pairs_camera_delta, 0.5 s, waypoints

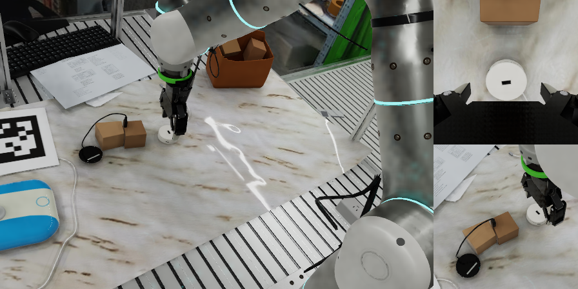R -137 -48 1139, -23 68 69, -39 -72 58, 87. Camera 831, 23 -68 -70

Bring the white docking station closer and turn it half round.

position x=-4 y=+15 z=+14 rotation rx=+0.1 ry=+0.1 rz=-0.1 grip=+1
